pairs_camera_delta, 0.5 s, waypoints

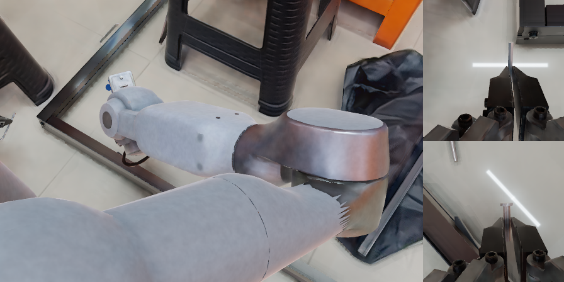R -167 -9 964, -15 11 98, 95 -27 17, 7. L -464 -45 974, 27 -2 96, 85 47 -23, 3. Camera 951, 0 -45 -89

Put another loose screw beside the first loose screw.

R: position x=-40 y=-31 z=+27 rotation rx=+0.8 ry=-1.9 rz=-6.7 grip=-7 | L: position x=-1 y=+0 z=+0 grip=-3
